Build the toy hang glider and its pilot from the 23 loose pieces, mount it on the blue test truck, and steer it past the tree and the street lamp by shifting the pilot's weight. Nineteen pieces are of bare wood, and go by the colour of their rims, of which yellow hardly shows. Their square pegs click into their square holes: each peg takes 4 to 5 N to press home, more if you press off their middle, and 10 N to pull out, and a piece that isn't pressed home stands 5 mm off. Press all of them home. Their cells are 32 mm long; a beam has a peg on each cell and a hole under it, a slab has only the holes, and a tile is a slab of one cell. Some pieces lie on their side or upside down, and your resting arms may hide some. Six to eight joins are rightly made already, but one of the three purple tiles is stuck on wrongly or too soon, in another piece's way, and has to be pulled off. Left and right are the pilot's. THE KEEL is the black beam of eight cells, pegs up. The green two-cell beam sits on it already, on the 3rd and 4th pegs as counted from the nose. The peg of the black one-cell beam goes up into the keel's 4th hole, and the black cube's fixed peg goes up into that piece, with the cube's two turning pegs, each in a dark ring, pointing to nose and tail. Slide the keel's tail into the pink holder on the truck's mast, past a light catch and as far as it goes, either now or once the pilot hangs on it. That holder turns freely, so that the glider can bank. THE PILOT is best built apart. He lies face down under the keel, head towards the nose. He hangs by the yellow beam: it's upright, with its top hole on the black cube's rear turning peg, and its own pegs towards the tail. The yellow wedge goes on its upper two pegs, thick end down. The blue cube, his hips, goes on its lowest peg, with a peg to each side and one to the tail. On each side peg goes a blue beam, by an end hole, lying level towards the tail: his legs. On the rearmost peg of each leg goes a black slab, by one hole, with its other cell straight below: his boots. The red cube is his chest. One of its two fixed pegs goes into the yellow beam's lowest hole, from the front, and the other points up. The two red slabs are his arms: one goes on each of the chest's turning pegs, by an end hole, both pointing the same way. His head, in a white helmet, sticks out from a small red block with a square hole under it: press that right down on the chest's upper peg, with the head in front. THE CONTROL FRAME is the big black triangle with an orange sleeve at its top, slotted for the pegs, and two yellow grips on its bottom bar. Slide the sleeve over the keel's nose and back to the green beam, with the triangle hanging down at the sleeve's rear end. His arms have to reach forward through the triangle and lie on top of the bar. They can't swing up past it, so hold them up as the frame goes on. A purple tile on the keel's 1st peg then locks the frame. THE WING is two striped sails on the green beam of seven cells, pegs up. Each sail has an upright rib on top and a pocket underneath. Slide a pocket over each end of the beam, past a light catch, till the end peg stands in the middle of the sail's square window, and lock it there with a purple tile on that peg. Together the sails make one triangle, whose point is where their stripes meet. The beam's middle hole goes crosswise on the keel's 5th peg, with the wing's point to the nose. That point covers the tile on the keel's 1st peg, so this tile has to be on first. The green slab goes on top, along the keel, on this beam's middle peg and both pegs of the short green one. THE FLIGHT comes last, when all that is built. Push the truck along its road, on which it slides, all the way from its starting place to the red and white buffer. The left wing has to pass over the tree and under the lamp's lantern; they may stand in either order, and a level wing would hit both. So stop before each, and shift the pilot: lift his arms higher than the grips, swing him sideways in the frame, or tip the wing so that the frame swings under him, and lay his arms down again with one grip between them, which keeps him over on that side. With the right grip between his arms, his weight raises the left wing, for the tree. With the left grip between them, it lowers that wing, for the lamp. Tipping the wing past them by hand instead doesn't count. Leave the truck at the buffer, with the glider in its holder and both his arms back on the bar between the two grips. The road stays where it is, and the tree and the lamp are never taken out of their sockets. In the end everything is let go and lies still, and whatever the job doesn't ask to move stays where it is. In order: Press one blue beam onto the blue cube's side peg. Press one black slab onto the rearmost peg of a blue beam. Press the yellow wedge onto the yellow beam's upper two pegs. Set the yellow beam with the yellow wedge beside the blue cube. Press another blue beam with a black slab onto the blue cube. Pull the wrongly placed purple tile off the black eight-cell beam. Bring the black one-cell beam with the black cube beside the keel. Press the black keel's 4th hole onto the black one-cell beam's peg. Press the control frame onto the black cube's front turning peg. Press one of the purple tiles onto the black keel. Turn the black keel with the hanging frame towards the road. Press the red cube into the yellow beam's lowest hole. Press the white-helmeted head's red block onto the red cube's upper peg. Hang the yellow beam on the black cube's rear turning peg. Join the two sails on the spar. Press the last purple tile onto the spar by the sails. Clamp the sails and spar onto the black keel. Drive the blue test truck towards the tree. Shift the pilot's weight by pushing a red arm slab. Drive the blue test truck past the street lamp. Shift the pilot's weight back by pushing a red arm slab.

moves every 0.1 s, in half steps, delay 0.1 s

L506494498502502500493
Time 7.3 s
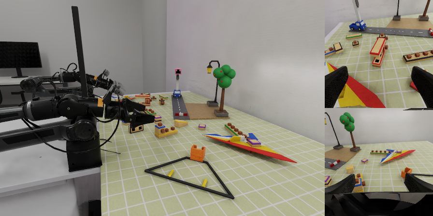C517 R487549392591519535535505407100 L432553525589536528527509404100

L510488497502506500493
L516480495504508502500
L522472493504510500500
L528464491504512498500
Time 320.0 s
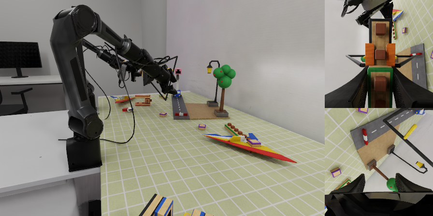C517 R514541456560559554500433574061 L478525491585519451479598503031

R573584442425528516500
R567582443429526518500
R563582445433524521500
R557578447441522521500
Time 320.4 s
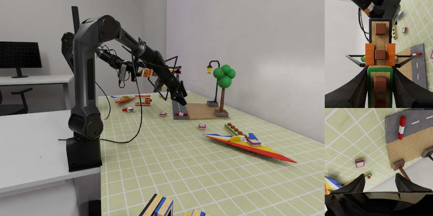C517 R525554450559579518516467593061 L478525491585519451479598503031

R553576451449520521500
R544566456461514516500
R538558462471510513500
R525534473482506507500
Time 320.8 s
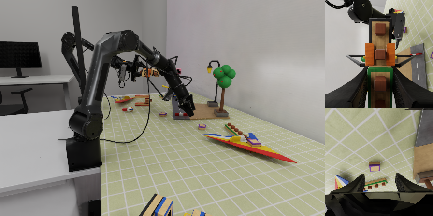C517 R533567444550586492526494596061 L478525491585519451479598503031

R515512481490504503500
R507500486494502502500
R505496488
R505496486
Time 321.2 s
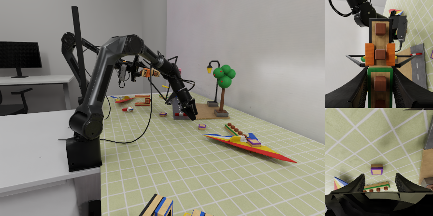C517 R535570443548587488527498596061 L478525491585519451479598503031

R505496486
R505496486
R505496486
R505496486
R505498488
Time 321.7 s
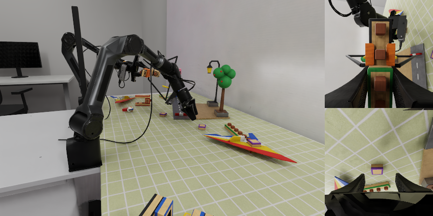C517 R535570443548587487527499596061 L478525491585519451479598503031

R502498494
hold
hold
hold
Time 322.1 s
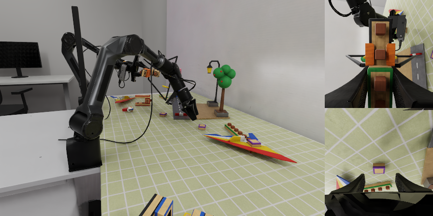C517 R535570442548587486528500596061 L478525491585519451479598503031

hold
R504504498
R506510498
R508514496
R510518499
R512518499
R514518499
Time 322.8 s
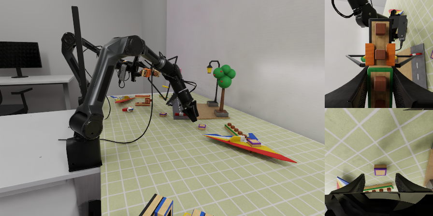C517 R536572441547587485529501596061 L478525491585519451479598503031

R512512501
R512512501
R512512501
R512516501502500496500
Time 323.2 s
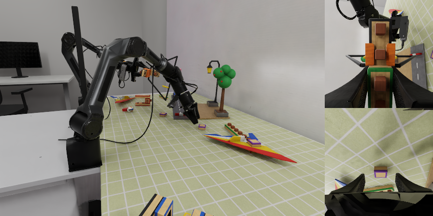C517 R537574440547587485529501596061 L478525491585519451479598503031

R514516499
R512518499
R512520497
R510520497
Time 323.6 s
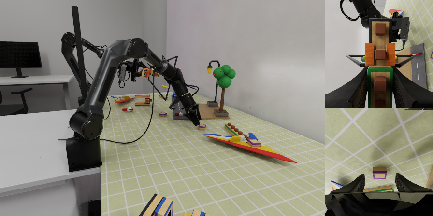C517 R539576441548587485529500596061 L478525491585519451479598503031

R510520497
R510520497
R510520497
R510520497
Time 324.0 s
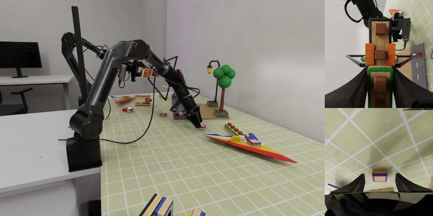C517 R540579440548587485529500596061 L478525491585519451479598503031

R506514496500500498460
R504508498500500498460
R502506498500500498460
R502506500500500498471
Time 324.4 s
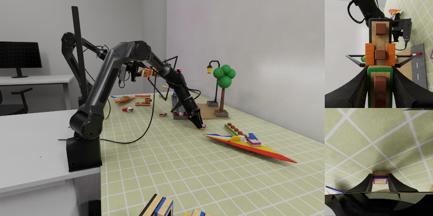C517 R541580440548586485529501596031 L478525491585519451479598503031

R500506500500500498471
R500506500500498498471
R500506500
R500506500
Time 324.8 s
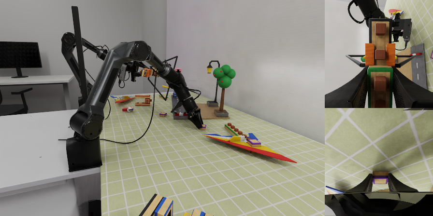C517 R541580439548586485529501596031 L478525491585519451479598503031

R498506502
R498506502
R498504500
R498504500
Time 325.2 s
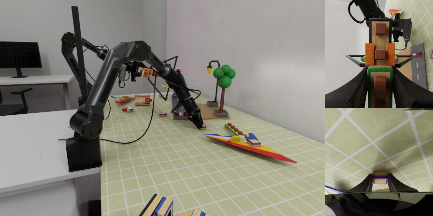C517 R541580439549586485529500596031 L478525491585519451479598503031

R498506500
R498506500
R498504502
R498504500
R498506500
R498506500
R498504500
R498504500
R498504500
R498506500
R498506500
R498504500
R498504502
R498504502
R498504500
R498504500
R498504502
R498504500
R498504500
R498474498502502500490 L508502496488496501490
R500444496502504500490 L514504495476492501490
R505428484512518497490 L522506499466484502490
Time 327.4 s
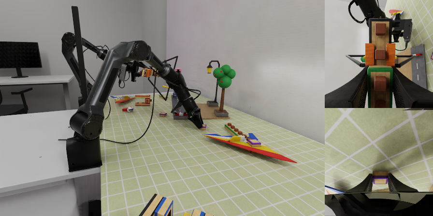C517 R541579439549586485529500596031 L479525490585518451479598500031

R511418477524532493490 L526512503460480504490
R511428473536548492490 L528516505456476506490
R509440476543556490490 L530518508456474506490
R501446484549560490490 L530518508458472504490
